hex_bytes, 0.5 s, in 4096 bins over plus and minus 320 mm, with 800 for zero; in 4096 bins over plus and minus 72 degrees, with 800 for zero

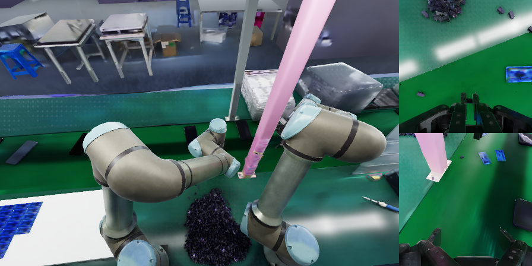R 414 854 638, -50 84 -23, -42 0 91, 87. L 75 893 527, 1 100 0, -96 1 28, 12. Camera 939, -1 77 64, 100 2 0

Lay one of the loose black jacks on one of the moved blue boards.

8008008008008008000156E475781E800800800FFF
